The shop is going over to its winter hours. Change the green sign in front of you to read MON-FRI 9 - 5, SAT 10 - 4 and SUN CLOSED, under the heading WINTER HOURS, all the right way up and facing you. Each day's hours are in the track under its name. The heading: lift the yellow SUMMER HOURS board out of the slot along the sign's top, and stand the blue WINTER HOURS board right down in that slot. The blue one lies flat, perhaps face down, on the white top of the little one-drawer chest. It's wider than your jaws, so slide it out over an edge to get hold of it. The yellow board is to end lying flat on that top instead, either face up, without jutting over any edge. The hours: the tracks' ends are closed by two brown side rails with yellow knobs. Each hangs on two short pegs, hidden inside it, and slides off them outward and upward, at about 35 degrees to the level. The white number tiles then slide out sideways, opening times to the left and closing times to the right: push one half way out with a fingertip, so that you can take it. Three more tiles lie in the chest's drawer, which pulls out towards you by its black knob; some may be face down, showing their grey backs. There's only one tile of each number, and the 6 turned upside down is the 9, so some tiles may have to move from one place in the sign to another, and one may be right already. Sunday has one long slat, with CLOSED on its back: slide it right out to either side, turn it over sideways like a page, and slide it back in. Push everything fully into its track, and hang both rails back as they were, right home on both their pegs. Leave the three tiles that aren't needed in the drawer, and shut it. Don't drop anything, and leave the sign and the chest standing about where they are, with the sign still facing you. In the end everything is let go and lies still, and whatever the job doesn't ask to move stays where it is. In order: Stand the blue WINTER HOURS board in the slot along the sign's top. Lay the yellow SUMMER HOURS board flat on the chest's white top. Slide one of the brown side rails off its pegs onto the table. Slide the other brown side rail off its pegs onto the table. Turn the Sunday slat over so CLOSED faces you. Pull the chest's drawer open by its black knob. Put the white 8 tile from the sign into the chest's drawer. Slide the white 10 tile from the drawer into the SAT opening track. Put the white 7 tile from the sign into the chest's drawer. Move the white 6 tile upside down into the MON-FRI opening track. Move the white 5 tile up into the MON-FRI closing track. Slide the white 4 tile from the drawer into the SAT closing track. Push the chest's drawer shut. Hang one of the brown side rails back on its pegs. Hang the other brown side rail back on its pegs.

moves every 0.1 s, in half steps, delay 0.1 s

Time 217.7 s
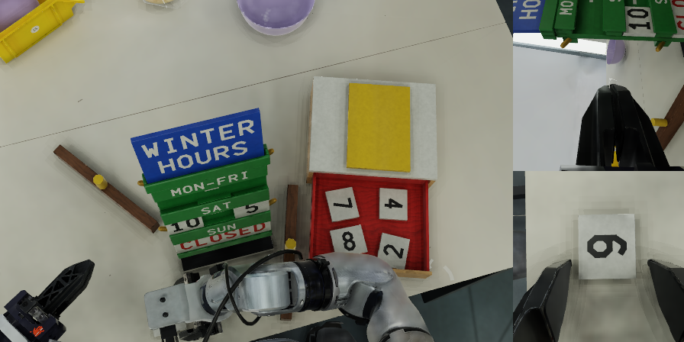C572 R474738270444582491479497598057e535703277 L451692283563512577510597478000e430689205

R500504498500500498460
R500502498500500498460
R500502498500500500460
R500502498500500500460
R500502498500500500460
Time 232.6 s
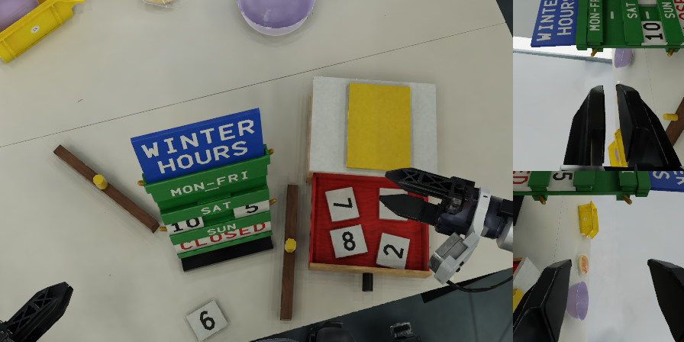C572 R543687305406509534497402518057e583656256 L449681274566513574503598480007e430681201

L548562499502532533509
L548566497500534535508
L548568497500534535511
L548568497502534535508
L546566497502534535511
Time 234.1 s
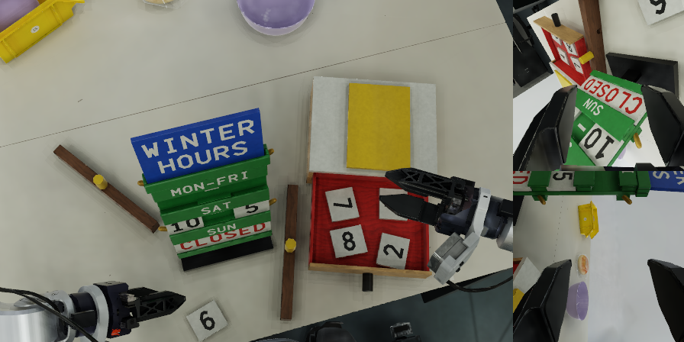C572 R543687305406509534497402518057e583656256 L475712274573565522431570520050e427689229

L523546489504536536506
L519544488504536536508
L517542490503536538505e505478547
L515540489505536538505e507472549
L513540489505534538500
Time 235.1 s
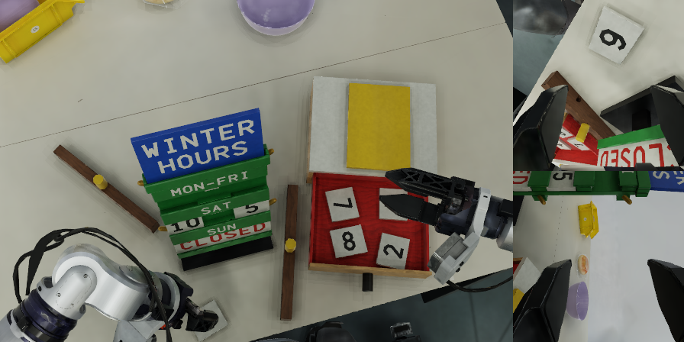C572 R543687305406509534497402518057e583656256 L481725271535594501426527562062e432682250

L501524486504534534500
L500518490503524523500
L498516491503522523500e520470529
L499514494506526526500e526466535
L499514498506524524500
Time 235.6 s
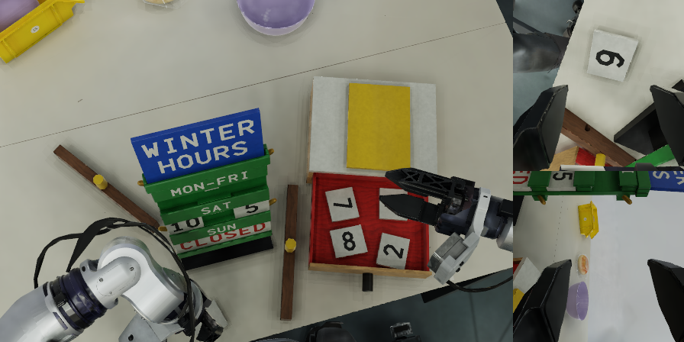C572 R543687305406509534497402518057e583656256 L482728270517599498436512576062e438678258

L498518493505522524500
L496514499506522526500
L498508500505518520500
L496504499502510511500
L495502503
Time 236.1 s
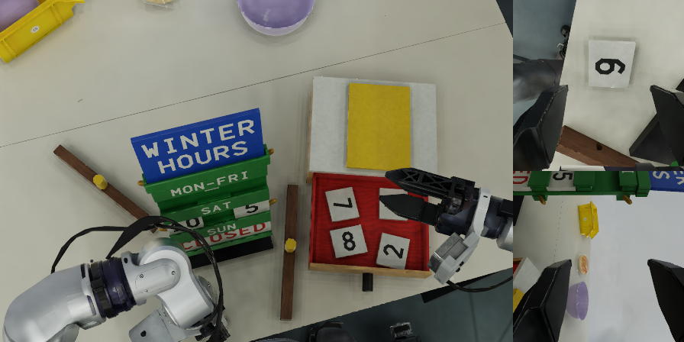C572 R543687305406509534497402518057e583656256 L482731268504600498444504583062e443675263

L497500503
L499500506
L499500506
L499500506
L499500506
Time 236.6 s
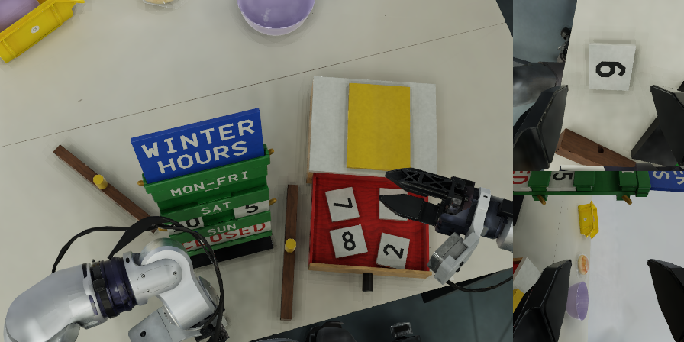C572 R543687305406509534497402518057e583656256 L482731268503600498446504584062e443675263

L499500504
hold
hold
hold
L500508500
L502516500
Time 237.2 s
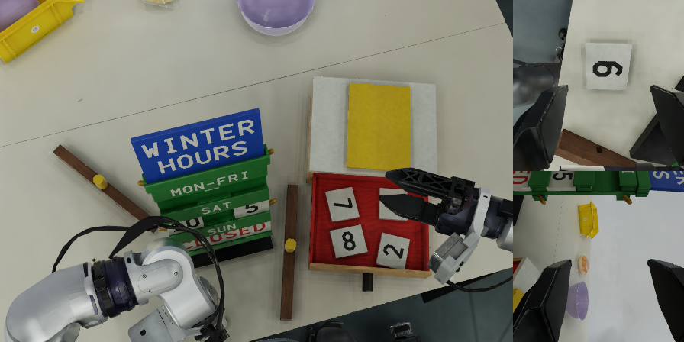C572 R543687305406509534497402518057e583656256 L482731268503600499446502584062e443676263

L501530502500502500500
L503540505500504500500
L503540505502504499494
L502534507502502499494
L501526506502500499494e500508498
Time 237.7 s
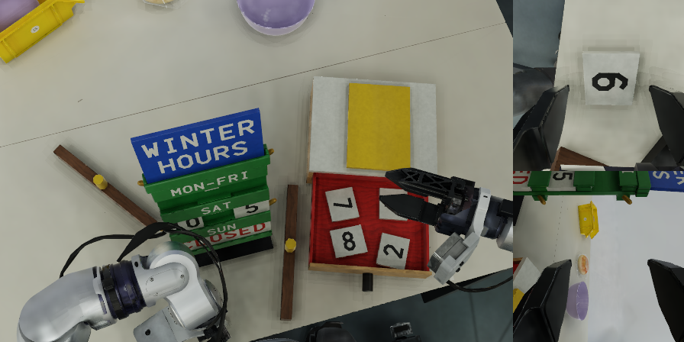C572 R543687305406509534497402518057e583656256 L482739269502600499448502585057e444681263

L501522504e501498502
L498514501
L501508496
L501506494498500500460
L501506496498498500460
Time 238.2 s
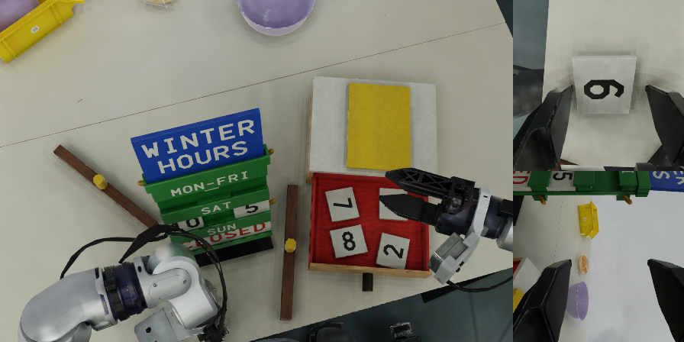C572 R543687305406509534497402518057e583656256 L482741270502600501448500586041e444681263

L502502490496500499460
L502502492496500499460
L502502490496500499460
L502502492496500499460
L502492492
L502480492
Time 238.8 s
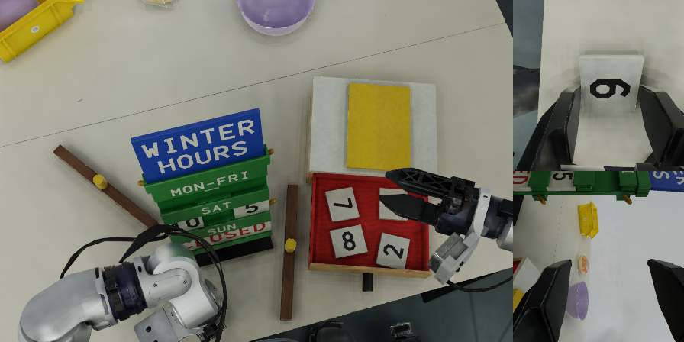C572 R543687305406509534497402518057e583656256 L482741270502600501448500586041e444680263

L496466491496494499490
L492458490496490499490
L479470487496476499490
L469486482497466497490
L461498482497456497490
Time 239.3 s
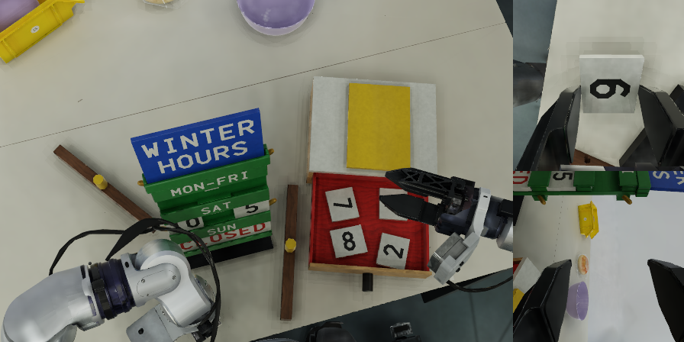C572 R543687305406509534497402518057e583656256 L478734270501600501438500578041e440674260

L461500484497454497490
L460500486497454497490
L460500486497454497490
L462500487497454497490
L464500489499454498490
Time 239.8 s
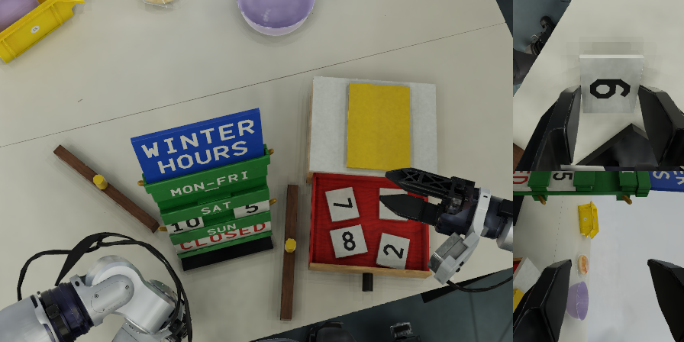C572 R543687305406509534497402518057e583656256 L467734268501600501414501552041e432672251

L465500490499452498490
L469500491499452498490
L473498491499452496490
L475500492499452496490
L477500494499452498490
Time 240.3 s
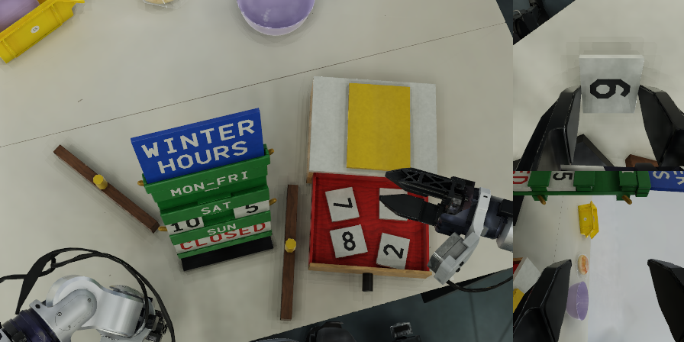C572 R543687305406509534497402518057e583656256 L459734267501600502402501518041e427670241

L481500495499452498490
L483500496497452497490
L483502494497452497490
L486502497497450497490
L486502497499450498490
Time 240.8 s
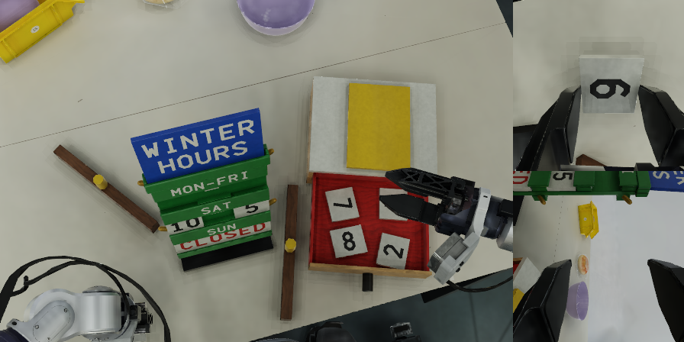C572 R543687305406509534497402518057e583656256 L454734267500600503401501483041e426668236

L491502496499450498490
L493502496499450498490
L498502500497450497490
L500502500497450497490
L502502500497448497490
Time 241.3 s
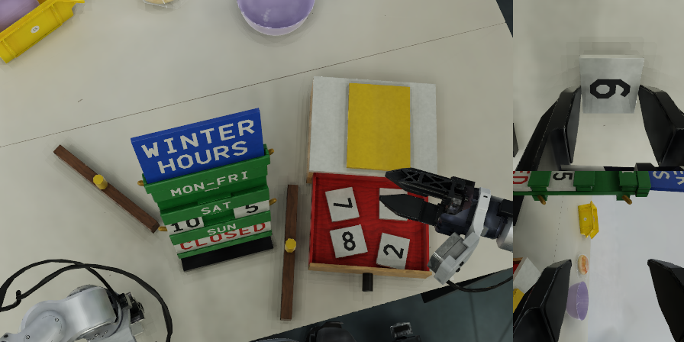C572 R543687305406509534497402518057e583656256 L452734268500600504414502449041e425668233

L504502499499448498490
L506500501499448498490
L510500502498450500490
L513500507498450500490
L517500506499450498490
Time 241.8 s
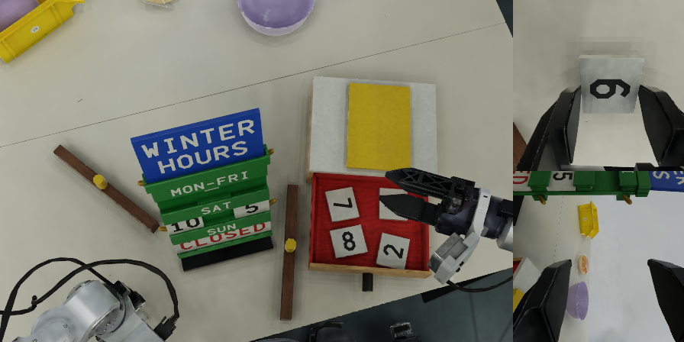C572 R543687305406509534497402518057e583656256 L454734269499600504437502422041e426669234

L517500508499448498490
L519500507498448500490
L522500510498448500490
L522498510500448500490
L520498511500448500490
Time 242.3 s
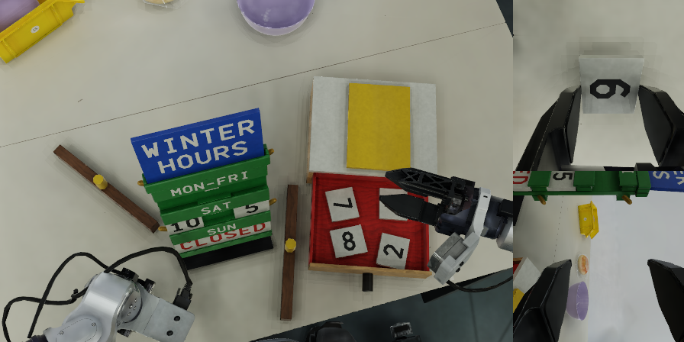C572 R543687305406509534497402518057e583656256 L459734272499600502470502405041e427674241

L520496511502448500490
L518498511500452500490
L518500511502454500490
L508508508502468500490
L501514506502480500490
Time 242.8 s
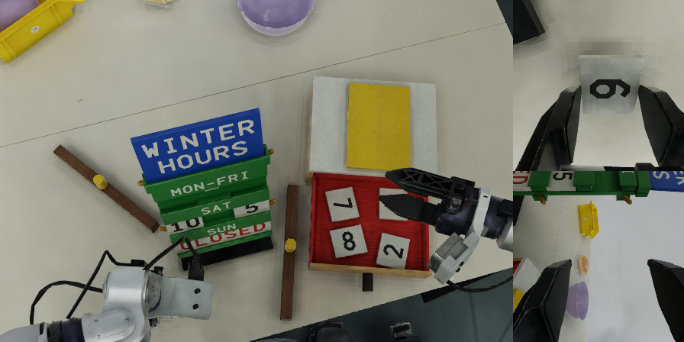C572 R543687305406509534497402518057e583656256 L464735274498600501501501400041e431678248

L497516503500490500490e503504505
L501516504e505504505
L500516498500496500490
L499518498
L499518498
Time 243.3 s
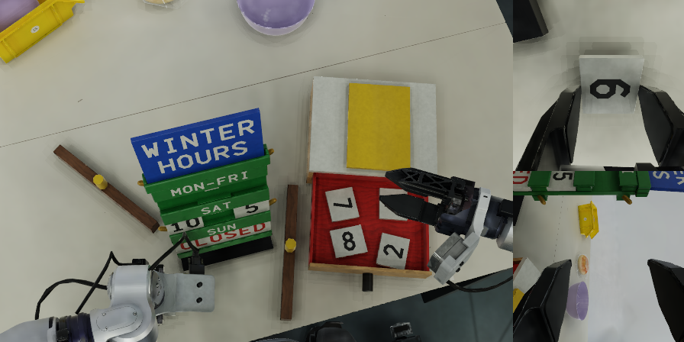C572 R543687305406509534497402518057e583656256 L464738274498600501506501400041e432680250

L500512500
L500506502
hold
hold
hold
L498502501500500500518
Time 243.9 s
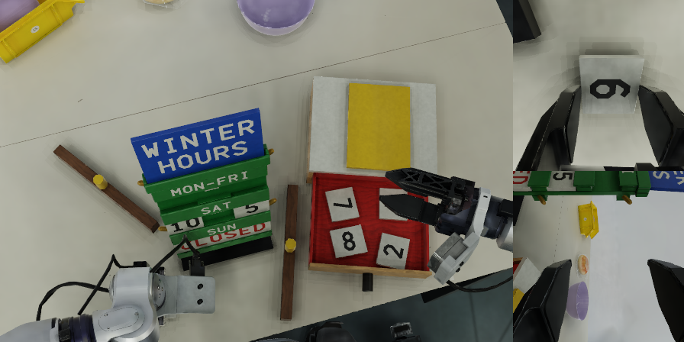C572 R543687305406509534497402518057e583656256 L464739274498600501506501400041e432681250

L498500501500500500518
L498500501500500500516
hold
hold
hold
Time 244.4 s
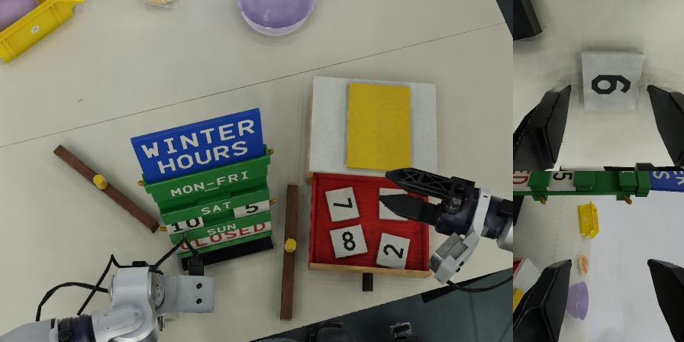C572 R543687305406509534497402518057e583656256 L463740274498600501507502400058e432681249

hold
L500490500
L502478500
L502464500501500496500
L502456499500500492500
L497470497499500477500
L499484498500502465500
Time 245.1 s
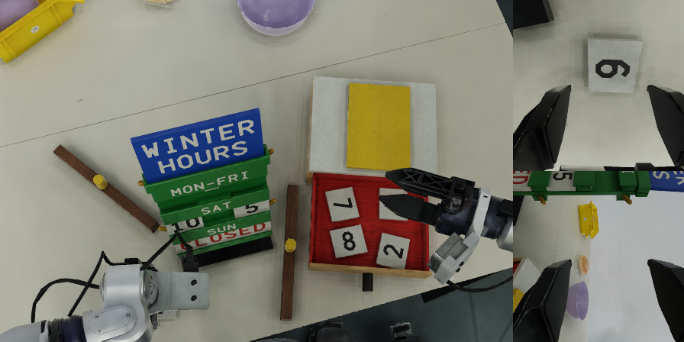C572 R543687305406509534497402518057e583656256 L462734274502600502508502400058e430678246

L496494501501502455500
L500490510506504452500
L500490510506504450500
L500490510506504450500
L500490510506504448500
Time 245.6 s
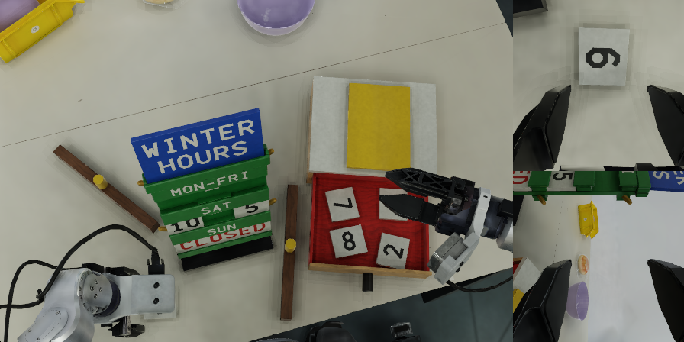C572 R543687305406509534497402518057e583656256 L459735272533595500508498400058e425678232

L497488512506502448500
L493488511506500448505
L491488510506498450505
L496488507504498466500
L494486507504498466500
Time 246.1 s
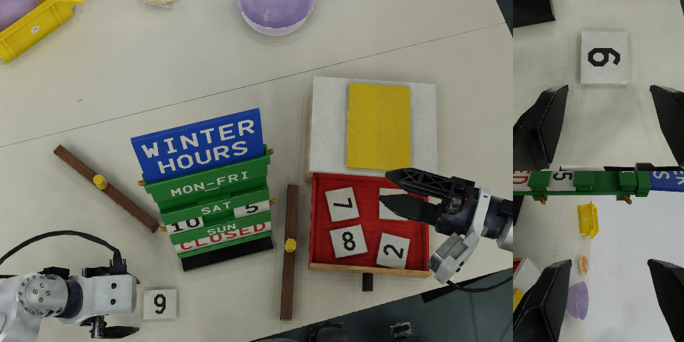C572 R543687305406509534497402518057e583656256 L457735273561579502507497400062e425681228

L493488504503500462500
L492490506504498468500
L492490508505496472500
L492488506503496470500
L494490507504496476500
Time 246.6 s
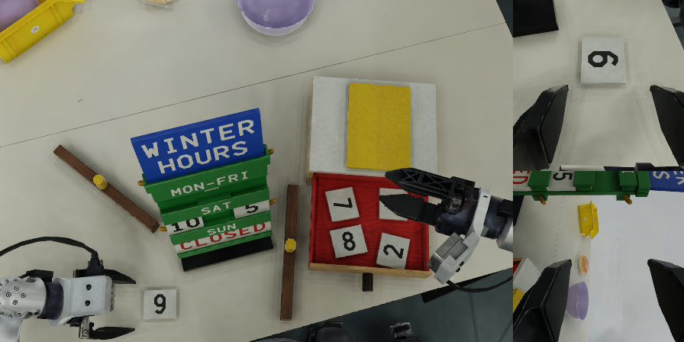C572 R543687305406509534497402518057e583656256 L457735272577564501505496400062e426685229

L494490507503496486500e502500509
L497490503503498495500e497490503
L500494502
L501494502
L501492504
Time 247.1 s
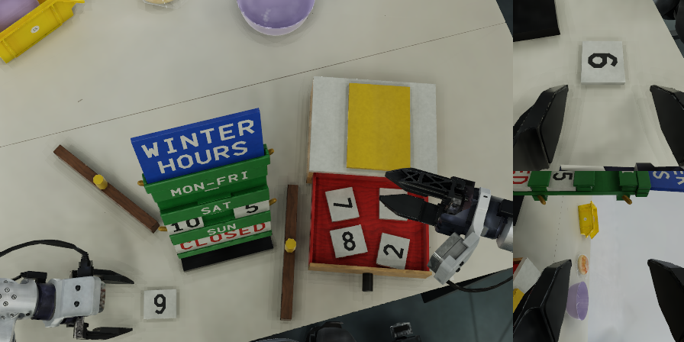C572 R543687305406509534497402518057e583656256 L456734273580560502505497400062e427687231

L501494504
L501496502
hold
hold
L506506501
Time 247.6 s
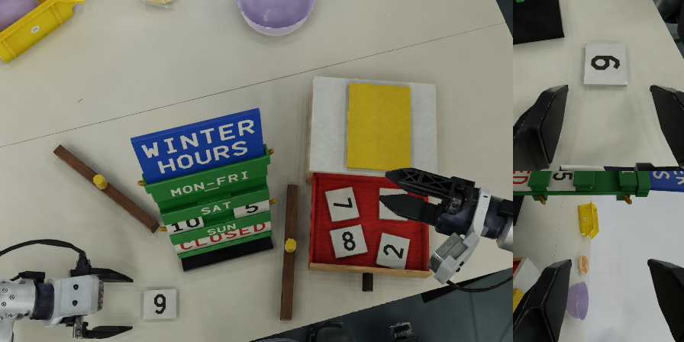C572 R543687305406509534497402518057e583656256 L456733273580559503506497400062e427687231

L510510502
L520522503
L529532501500504502500
L532532497498504501494
L528528496498504501494
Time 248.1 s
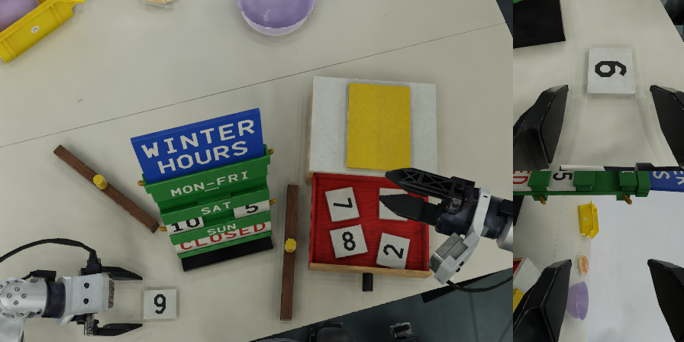C572 R543687305406509534497402518057e583656256 L460737274581559504506497400060e427689231

L522522495500502502494
L520520495
L512514495
L507508496
L503506497498502501460
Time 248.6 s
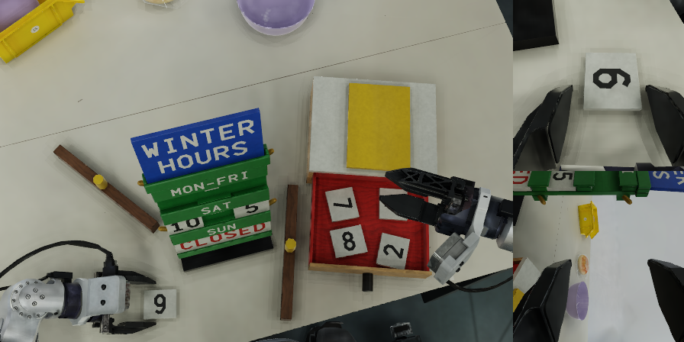C572 R543687305406509534497402518057e583656256 L463740274581559504506498400055e428690232

L503504497498502501460
L503504497498502501460
L501504496500502502460
L501504496500502502460
L501492496
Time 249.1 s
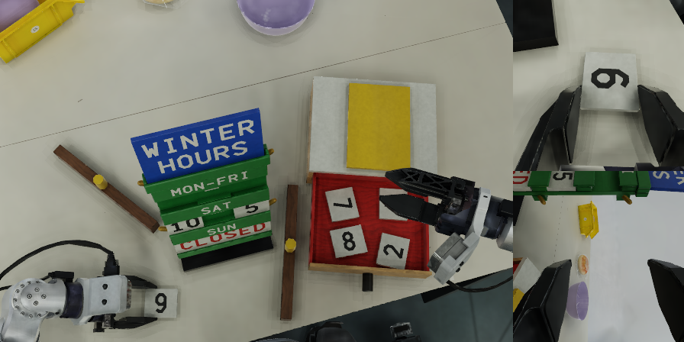C572 R543687305406509534497402518057e583656256 L464740274581559503506498400041e428690231

L501482496
L500460500504500499490
L501444506511498498490
L500434516527494498490
L503436521538490497490
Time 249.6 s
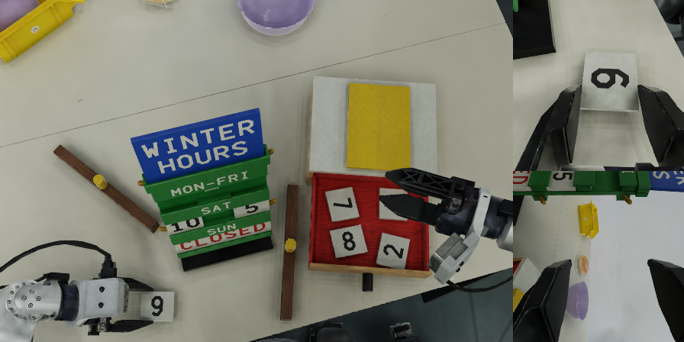C572 R543687305406509534497402518057e583656256 L463734273579562506506501400041e426685228

L505438522546490497490
L505436524550490496490
L503436523552490498490
L501436521551490500490e499454477
L502436519551490500490
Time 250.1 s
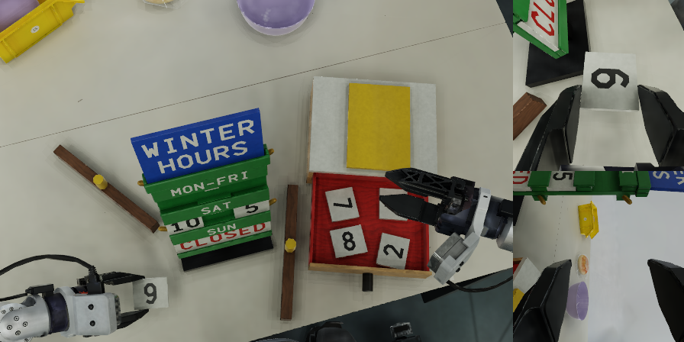C572 R543687305406509534497402518057e583656256 L462722277576556532515534407041e425676222

L503440515549490500490
L503442511550490498490
L503438513551492500490
L503436515551492500490
L502438517549492502490
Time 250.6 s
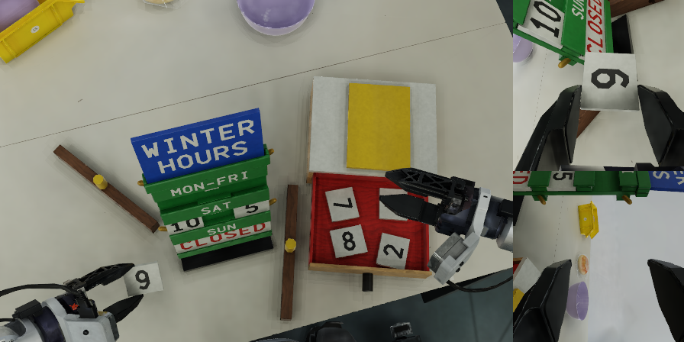C572 R543687305406509534497402518057e583656256 L461711281572541556521564426041e425667218

L499440520549490502490
L496440526549490502490
L492442531549490502490
L489442536547490501490
L487444544547488501490
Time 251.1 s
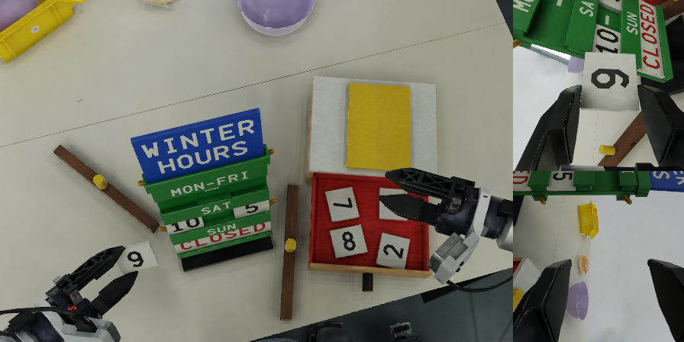C572 R543687305406509534497402518057e583656256 L460699286566520572524586455041e426664217

L486442548549488502490
L485448546545488503490
L482452539538488503490
L486468525524492504490
L491482512512496503490
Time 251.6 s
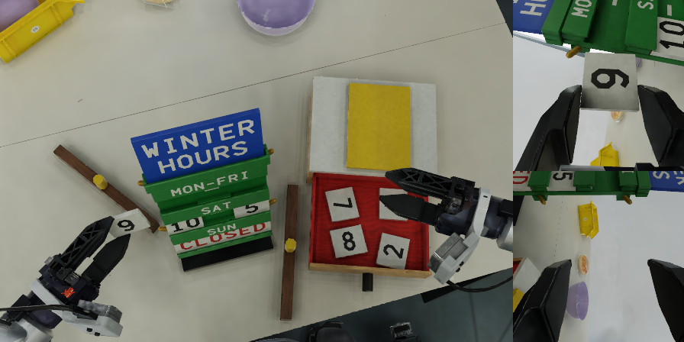C572 R543687305406509534497402518057e583656256 L459689295562498579525595482041e425668218

L495490505
L495490503
L495490503
L495490503
L497492503
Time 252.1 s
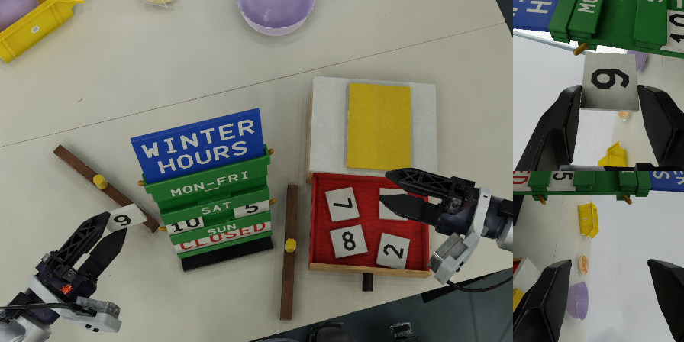C572 R543687305406509534497402518057e583656256 L458689295561498579525596484041e425668218

L500496502
hold
hold
hold
L507498504503500497490
L513498505503502495490
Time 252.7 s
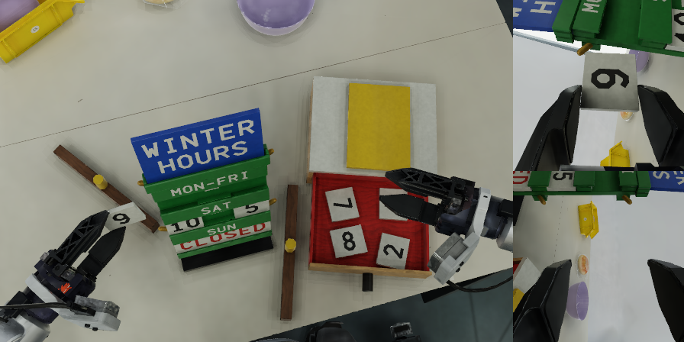C572 R543687305406509534497402518057e583656256 L458688295561497579525596485041e425669219

L519498507505502495490
L525500506
L526502504
L521504505
L513506505
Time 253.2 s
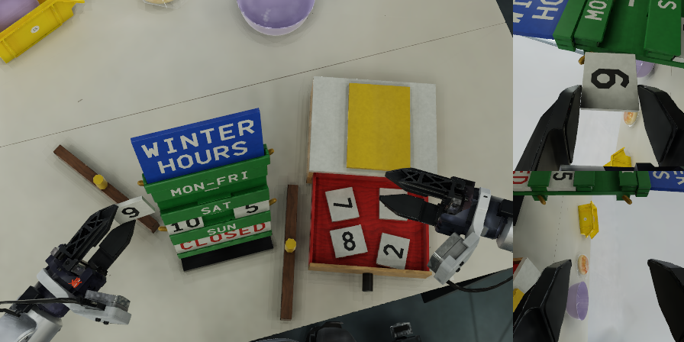C572 R543687305406509534497402518057e583656256 L462688297561493579528595487041e425672219

L507508504
L504514501
L505518497
L505516497
L505516497
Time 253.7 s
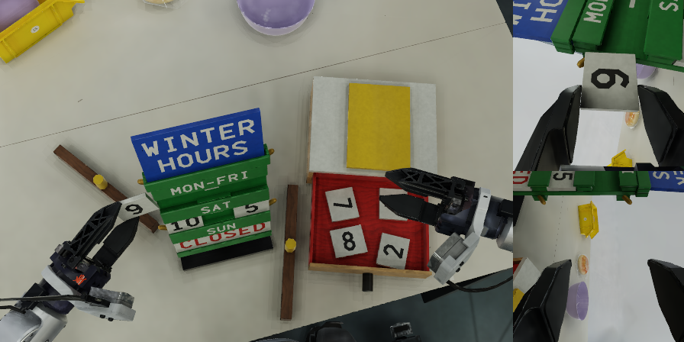C572 R543687305406509534497402518057e583656256 L462688298561491579528595489041e425673220

L505512497496502507490
L509512498493502511490
L511508498492504517490
L512502501492504517490
L515500499492506515490
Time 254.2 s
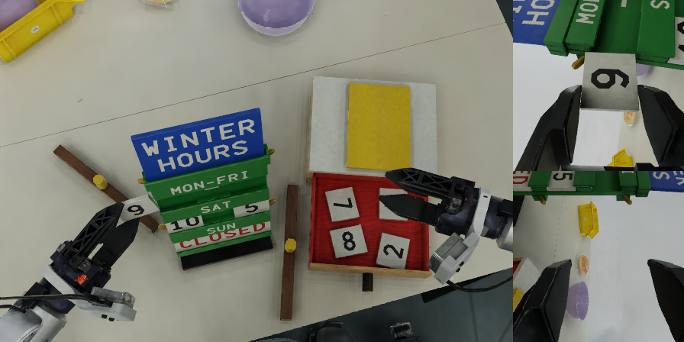C572 R543687305406509534497402518057e583656256 L463688298562498579521597486041e425672220

L515500499493506513490
L508498500496502507490
L507498498
L505498497
L505500497
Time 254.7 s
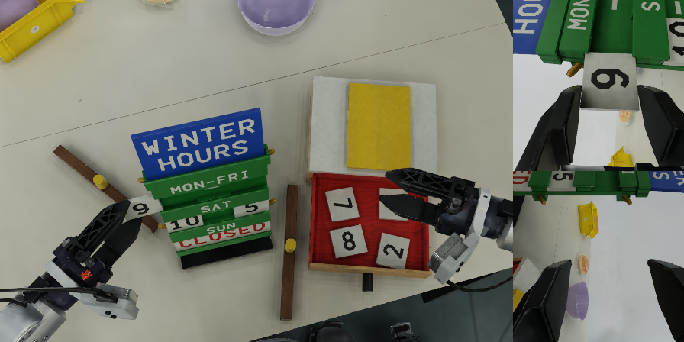C572 R543687305406509534497402518057e583656256 L464689299563504578515597483041e425670220

L505500497
L505500497
L505500497
L503500497
L503500497
hold
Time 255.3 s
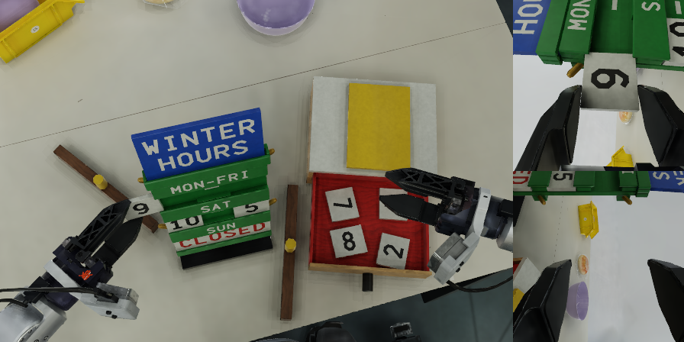C572 R543687305406509534497402518057e583656256 L464689299562504578515597483041e425670220

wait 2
L497500497
L488498497
L478496497
L472496497
L477496501
L485498504
